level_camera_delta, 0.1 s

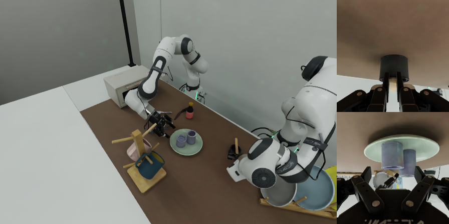R 24 703 604, 75 56 -35, 43 -2 90, 81. L 380 730 463, 20 70 69, -96 1 27, 14. Camera 787, 0 66 75, 100 0 0

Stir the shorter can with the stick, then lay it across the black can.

R500500499499500500501 L499508499499499502487
